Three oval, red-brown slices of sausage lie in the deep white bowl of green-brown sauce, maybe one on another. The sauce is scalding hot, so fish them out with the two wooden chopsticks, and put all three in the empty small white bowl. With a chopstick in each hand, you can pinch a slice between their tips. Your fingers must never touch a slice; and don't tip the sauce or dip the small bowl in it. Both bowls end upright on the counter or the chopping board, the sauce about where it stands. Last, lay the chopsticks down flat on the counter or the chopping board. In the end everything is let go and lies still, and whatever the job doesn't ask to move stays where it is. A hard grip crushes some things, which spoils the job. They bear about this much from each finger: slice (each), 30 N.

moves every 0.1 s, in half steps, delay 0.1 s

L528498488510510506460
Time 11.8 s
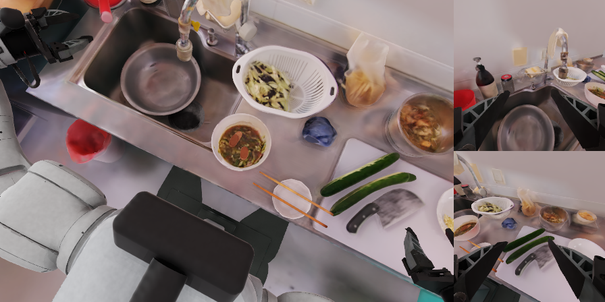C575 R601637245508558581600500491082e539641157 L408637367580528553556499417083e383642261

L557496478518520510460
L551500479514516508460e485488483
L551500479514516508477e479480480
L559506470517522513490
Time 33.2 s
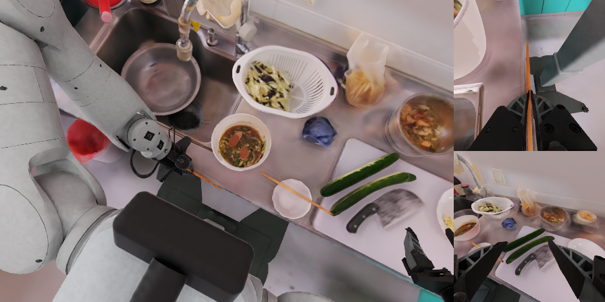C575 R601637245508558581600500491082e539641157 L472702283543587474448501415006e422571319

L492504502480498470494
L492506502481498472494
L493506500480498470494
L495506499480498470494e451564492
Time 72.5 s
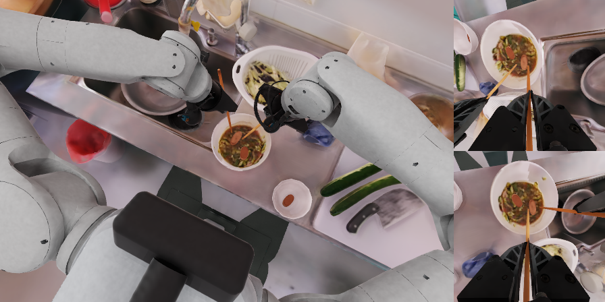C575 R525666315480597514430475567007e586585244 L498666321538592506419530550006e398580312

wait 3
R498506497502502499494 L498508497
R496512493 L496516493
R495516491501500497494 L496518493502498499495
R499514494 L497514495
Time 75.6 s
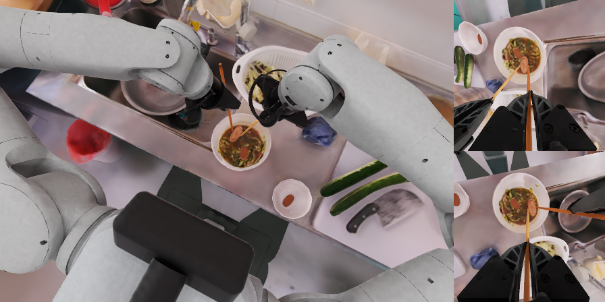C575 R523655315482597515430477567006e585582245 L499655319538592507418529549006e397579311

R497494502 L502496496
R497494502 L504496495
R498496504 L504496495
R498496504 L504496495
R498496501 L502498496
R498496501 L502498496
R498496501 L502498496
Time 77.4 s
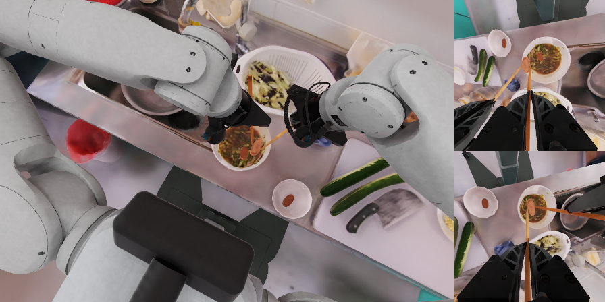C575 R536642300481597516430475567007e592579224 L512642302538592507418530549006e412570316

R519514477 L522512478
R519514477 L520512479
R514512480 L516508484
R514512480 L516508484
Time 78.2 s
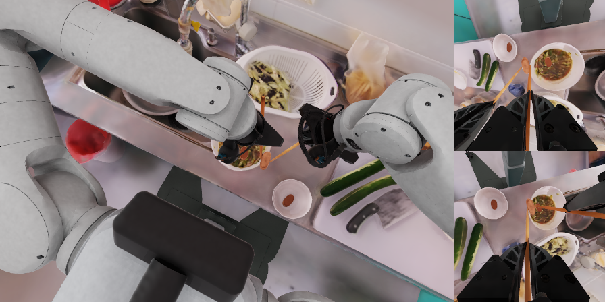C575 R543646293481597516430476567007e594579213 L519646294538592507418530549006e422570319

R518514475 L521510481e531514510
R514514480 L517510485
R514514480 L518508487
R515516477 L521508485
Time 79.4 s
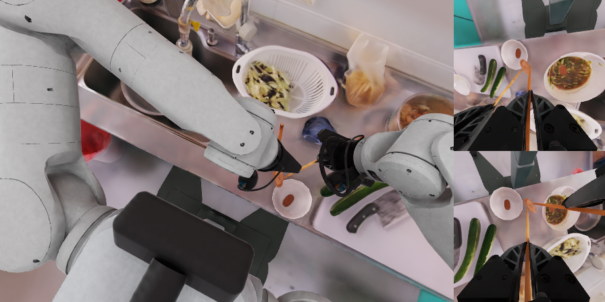C575 R553651283482597517430475567007e594585198 L528652283538592507418530550006e439572321

R515518470 L522510482
R514518473 L521508485
R513516474 L522508487
R514516476 L521508488
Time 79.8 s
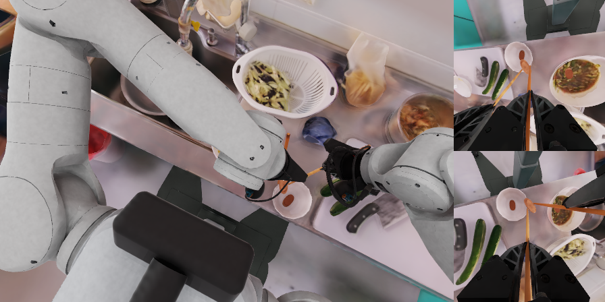C575 R556653278482597517430475567007e593588192 L532654279538592507418530549006e445574321

R506512483 L514504496
R504512484 L514504496
R508512482 L516504495
R508514479 L515506494
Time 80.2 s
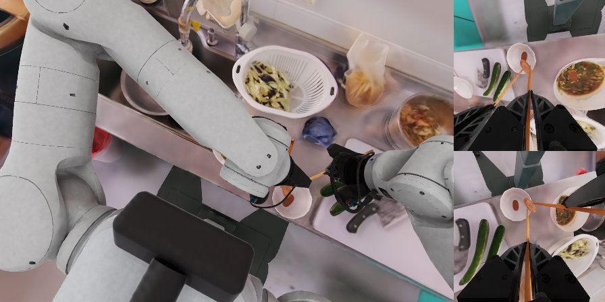C575 R558654276482597517430475567007e593590189 L534656276538592507418530550006e449574320

R507512480 L516504495
R506512483 L514504496
R504512484 L512504497
R503510485 L512504497
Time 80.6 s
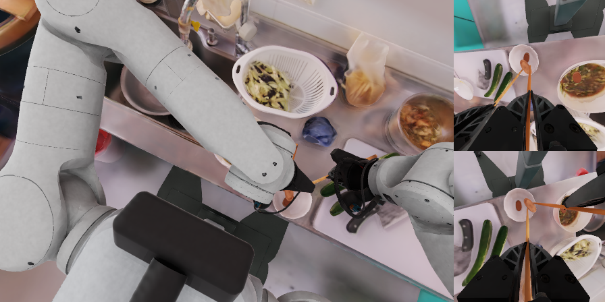C575 R560656274482597517430475567007e592591186 L536657274538592507419530550006e453575319

R503510485 L512504500
R504510486 L512502500
R504510486 L510502501
R502510487 L510502501
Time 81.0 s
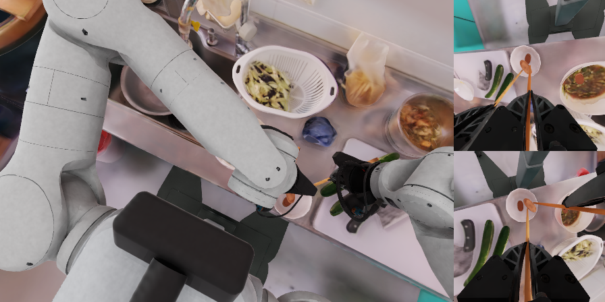C575 R561656273482597517430475567007e591592185 L537657273538592507419530550006e454575319

R502510487 L511502503
R502508487 L511502503
R501508486 L508502502e504512502
R499508487 L508502502e504512502
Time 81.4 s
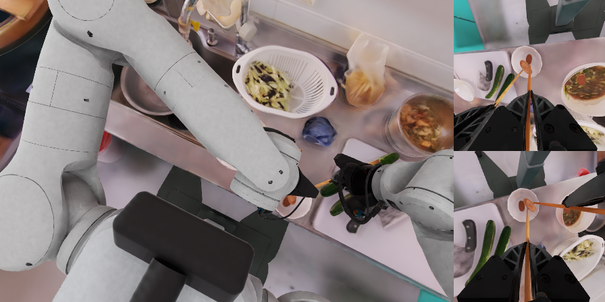C575 R562657272482597517430475567007e591592183 L538658272538592507419530550006e456576319

R500510488 L510500501
R500510488 L510500501
R500510488 L511500503
R500508488 L509500504
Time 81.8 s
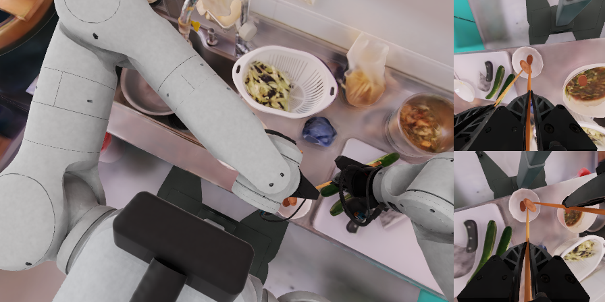C575 R563657271482597517430475567007e590593182 L538659271538592506419530550006e457577319

R500508488 L509500504
R500508488 L510500501
R500508488 L508500502
R498508489 L508500505
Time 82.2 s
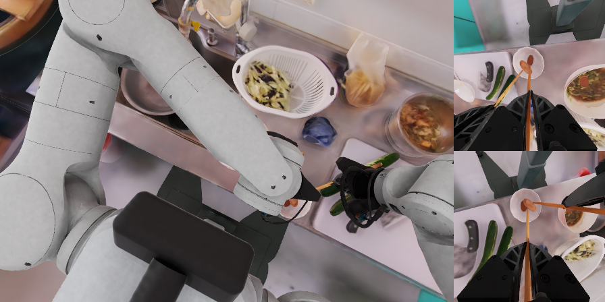C575 R563658270482597517430475567007e590593182 L539659270538592506419530550006e458577318

R498508489 L507500508
R498508492 L507498508
R498508492 L507498508
R498506492 L507498508
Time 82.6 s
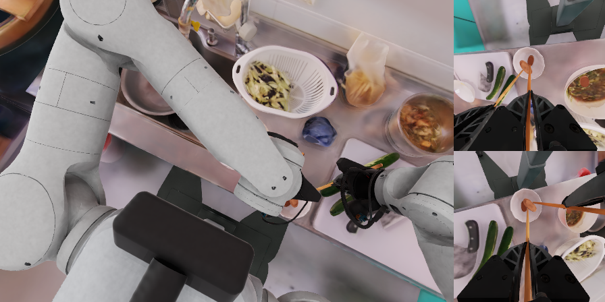C575 R563658270482597517430475567007e590593181 L539659270538592507419530550006e458577318

R495506491 L505500504
R496504493
R496502498
hold
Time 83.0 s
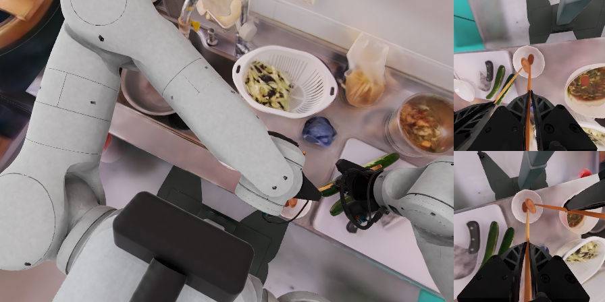C575 R563658269482597516430476567007e590593181 L539659271538592507418530550006e458577318

hold
hold
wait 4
R499512498 L500510500
R499524498 L502522499
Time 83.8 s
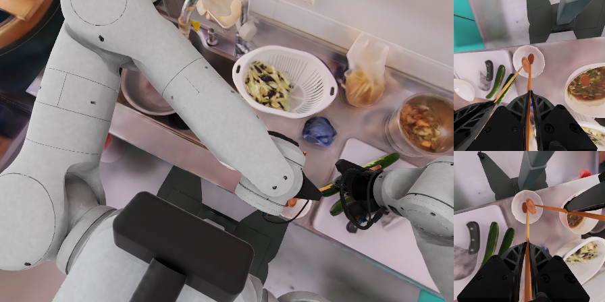C575 R563659269482597516430476567007e590594181 L540659271539592508419530550006e459578318

R499530498 L500530496
R499530498 L499532494
R499528498 L499532494
R502528499 L498530497
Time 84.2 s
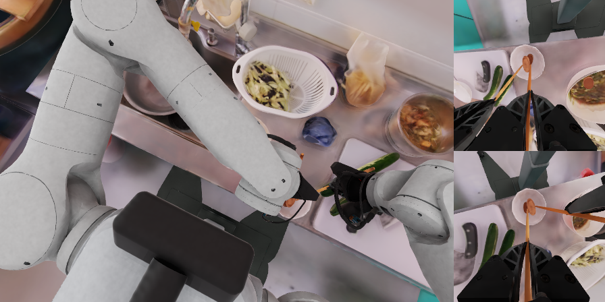C575 R563665269482597515429476567007e590594181 L540665271539592508418530550006e460580318

R501528502 L498530497
R503528501 L498532497
R501518502 L497522495
R501518502 L497520495
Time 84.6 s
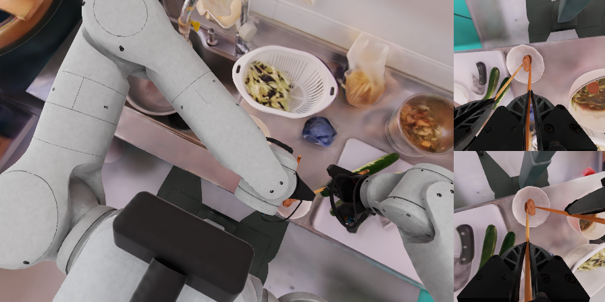C575 R563670268481597515430476567007e590594181 L540670271539592508418530550006e461583318

R502522503 L498524497e501524502
R505514497 L495520499e496520505
R508504493 L488510500
R511498496 L489504504
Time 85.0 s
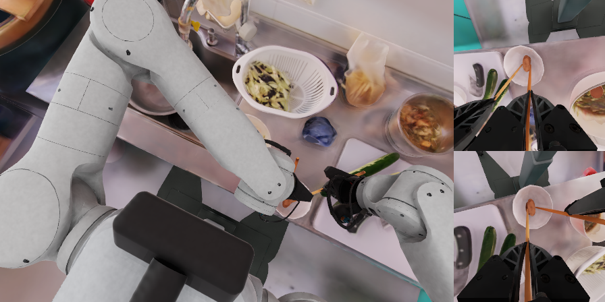C575 R563674268481597515430476567007e590594181 L540673271539592508419531550006e461586319

R512498497 L486504504
R512494497 L486500504
R513490499 L486496504
R513476502 L489482502
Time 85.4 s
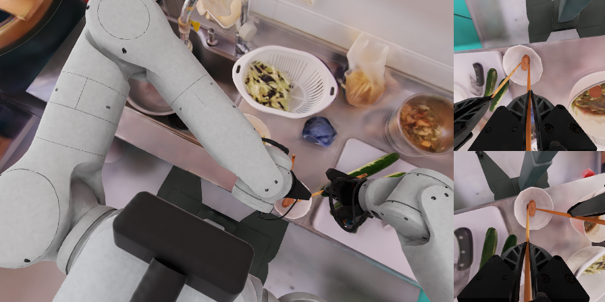C575 R563673267480597515430475567007e589595180 L539673272540591507419531550006e460585319

R511464503 L491470501
R511446503 L492450502
R511434503 L492438502
R513456506 L494460501
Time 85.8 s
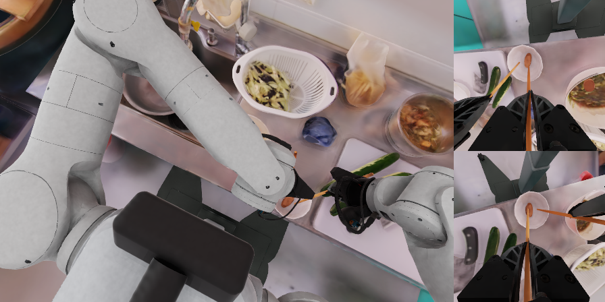C575 R563664266479597514430475567007e589595179 L539663272539592507419531549006e458582319

R513484506 L494488501e492502502
R510498501 L488504500e495508503
R510498501 L492504498
R510498501 L490504499
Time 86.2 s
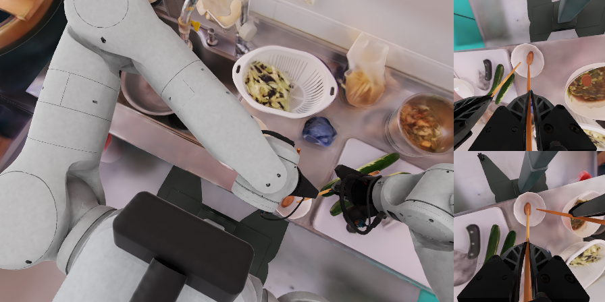C575 R563662267480597515430475567007e589595179 L539661272540591508419531550006e457581320

R508498502 L490504499
R505500501 L493504500
L496504500
L497502499
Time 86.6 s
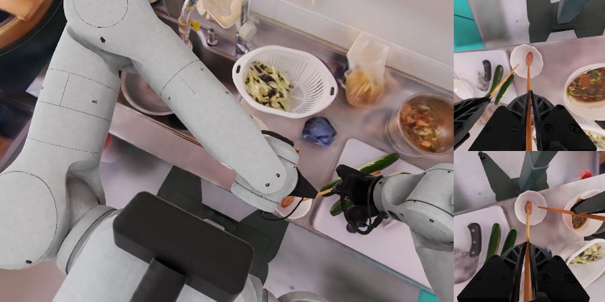C575 R564662267481597516430476567006e589595179 L538661272539592507419531550006e456581320

hold
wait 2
R481474523510492501494 L476472526492492502495
R460448547517484502494 L452444552485484506495
R446434558522480501494 L446426574484478505495
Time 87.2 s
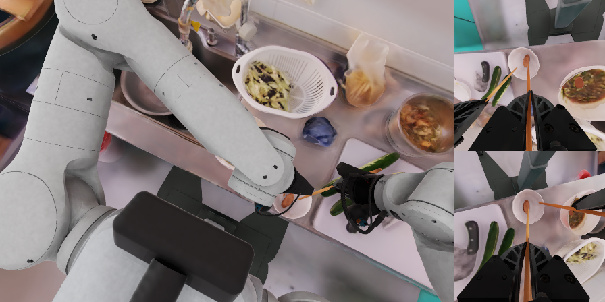C575 R562658270480596519428473564006e589594180 L534659274536593504416530546006e451580321

R444434559522480501494 L446426574484476505495
R441434558522480501494 L444430575484476505495
R438432557523480500494 L444432575486476504495
R455462538516486500494 L461460560492482502495
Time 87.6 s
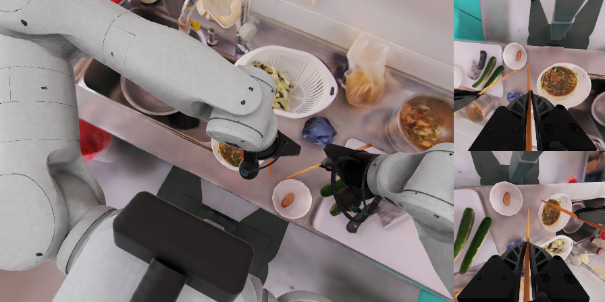C575 R551645282476592531421463548006e592590186 L522645287530595498409529529006e431578322

R471492522509490499494 L478490538496488500495
R478506513507492500494 L482506525495492503495
R475508512505494501494 L481510523495492503495
R476508510504494500494 L481510523497492502495
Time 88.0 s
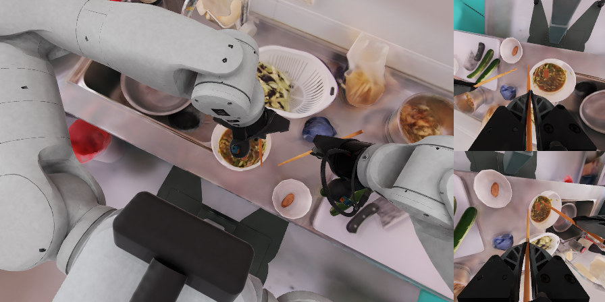C575 R545642288474589537418459540006e593588190 L516643295529596496406529520006e422579321

R476508510504492500494 L481510523497492502495
R475508512505492501494 L481510523495492503495
R482508506 L489506516497494502495
R483510503500496500494 L488508514497496499495e484492493
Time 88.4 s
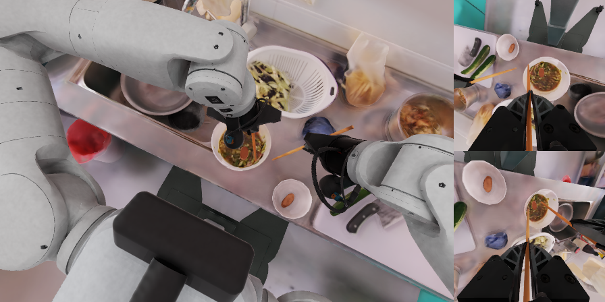C575 R542643290472587540416458534006e593588192 L513645299527596495405528515006e417580320

R480512509503496501494 L485512518496494500495e480492493
R476514510504494500494e504510514 L481512523497492502495
R476514507504494500494e504512514 L484512524497492502495
R476512510505494501494 L483514522497494502495
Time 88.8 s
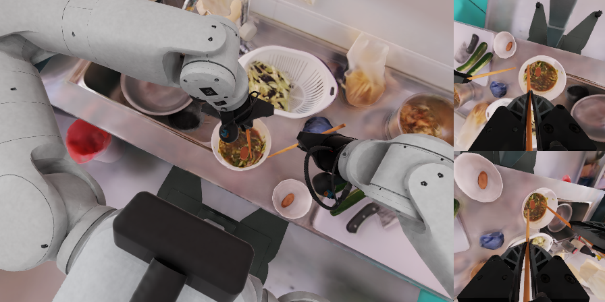C575 R539645292472587542415457531006e594588194 L510647302527596493404527511006e414580320

R476510510505494501494 L483516522497494502495
R476510510504492500494 L483514522497492502495
R481508504 L489508516
R485516502 L492514514
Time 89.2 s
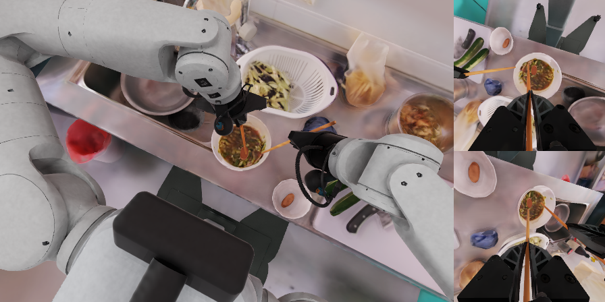C575 R536646295470585544414456526006e594589196 L506650305526596491404526507006e411581319

R484522505503496501494 L490520515498496501495
R481524504 L488524514497494502495
R481524504501496502494 L489524516
R481524504503496501494 L489524516498496501495
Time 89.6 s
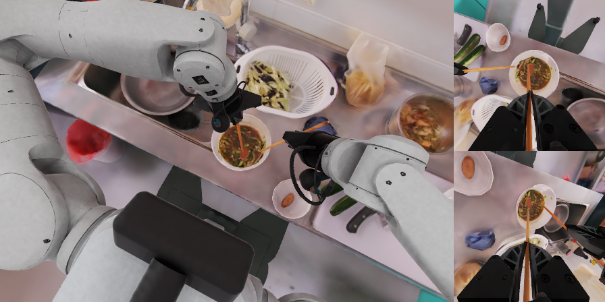C575 R534649296470584545413456524006e595590198 L504654307525596491403526504006e409583318

R483524503503496501494 L489524516498494501495
R482522501 L489522513
R486516499500496500494 L493516509498496501495e496496498
R490516499 L497514506e500496500
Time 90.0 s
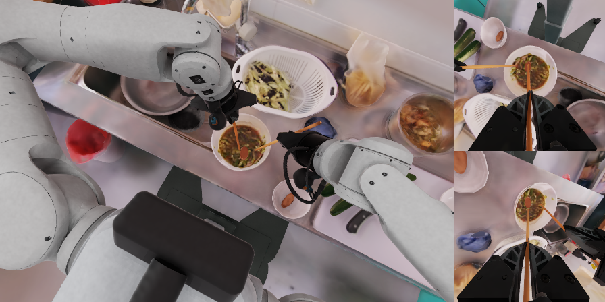C575 R532653298469583547413456521006e595590200 L502659309525596490403525501006e407585318

R492520498 L500514507
R494522497 L500516504
R494518497 L499516503
R495516499 L501514502
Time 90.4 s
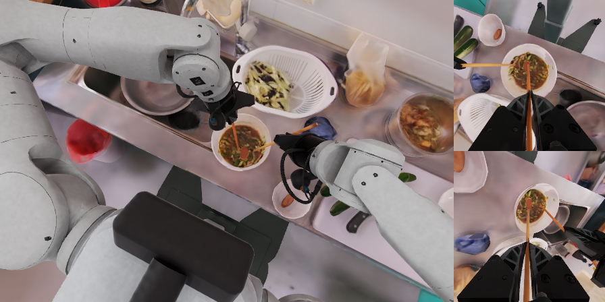C575 R531656298469583547413456520006e595591201 L501661310524596490403525501006e407585318

R495516499 L501512502
R496514498 L501512502
R496514498 L502512503
R495512499 L502510503
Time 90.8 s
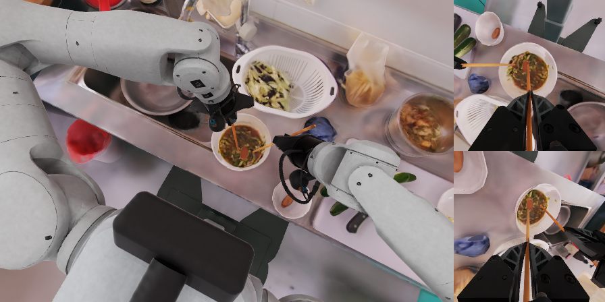C575 R531659298469583547413456520006e595592202 L501664310525596490403525500006e407586318

R495512499 L501508502
R495510499 L501508502
R496510498 L501508502
R496508498 L501508502
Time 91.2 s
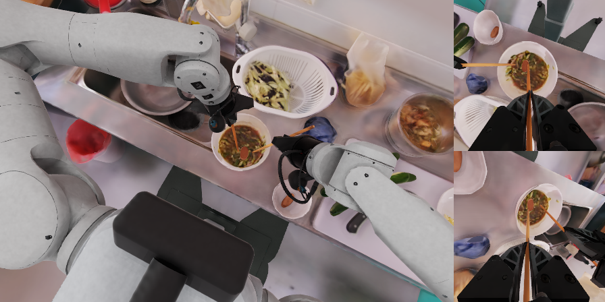C575 R531660298469583547413456520006e595592202 L501665310524596490403525500006e408586318

R497508499 L501506502
R496508500 L501506502
R495510499 L502506503
R495510499e499512498 L502506503
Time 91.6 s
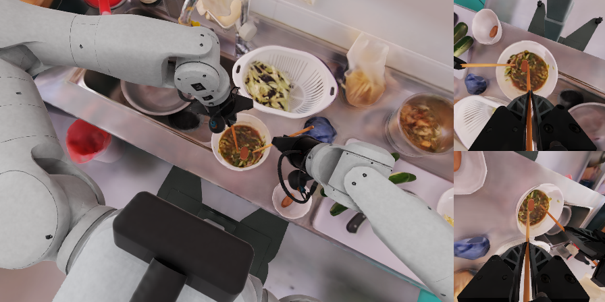C575 R531661298469583547413456520006e595592202 L501666310524596490403525500006e408587318

R496508498e499512498 L501506502
R497506499 L501506502
R499506498 L501508502
R497506499 L501508502
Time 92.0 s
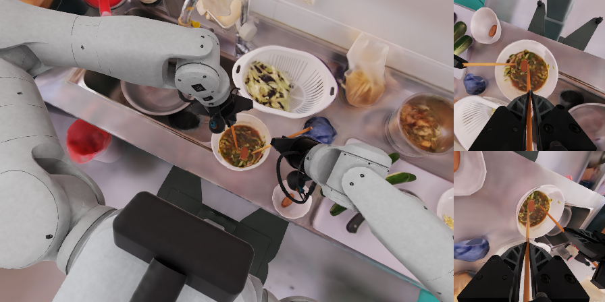C575 R530663298469583546413456520007e595594202 L501667311525596490403525500006e408587318

R497506499 L501506502
R497506499
R497504499
R496502498
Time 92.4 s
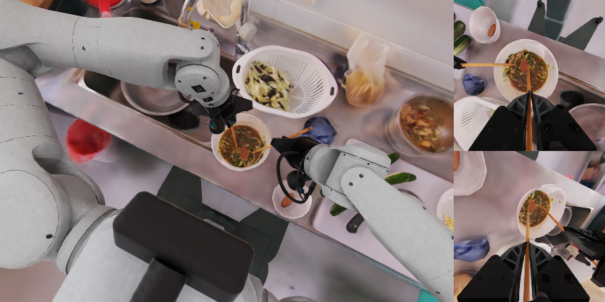C575 R531663298469583547413456520007e595594202 L501668311525596490403525500006e408587318

R495502499
R495502499
R496502498
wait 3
R499510503 L499510503503500501495
R500518504498502501494 L499520503504500500495
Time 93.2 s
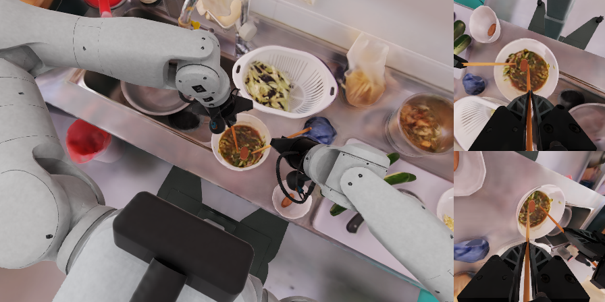C575 R530664298469583546413456520007e595594203 L501669311525596491403525501006e408587318

R502520503 L498522501
R502518503 L498520497502500499495
R501514502 L499514498
R501510502 L498510497
